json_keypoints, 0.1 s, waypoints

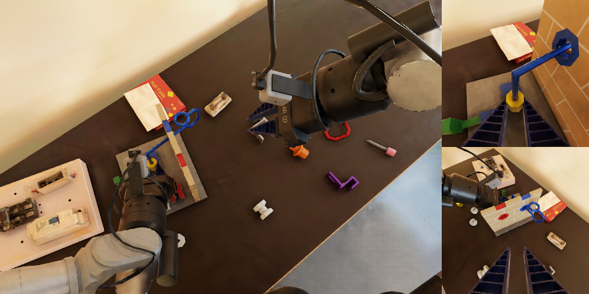R 399 -169 264, 31 67 -68, 92 -40 2, 21. L 474 42 52, 80 -25 -54, -28 -96 2, 24. Camera 191 -20 810, 32 -14 -94, -39 -92 0
{"right": {"points": [361.9, -249.1, 345.7, 379.9, -160.8, 263.7, 417.8, -177.4, 264.6]}, "left": {"points": [377.2, 72.0, 117.0, 467.5, 21.2, 52.5, 479.9, 63.4, 51.7]}}

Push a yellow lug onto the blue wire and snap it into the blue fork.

{"right": {"points": [362.1, -249.8, 345.7, 379.3, -161.6, 263.5, 417.9, -177.9, 264.8]}, "left": {"points": [376.7, 71.3, 116.5, 469.9, 31.6, 51.4, 475.9, 51.5, 51.0]}}
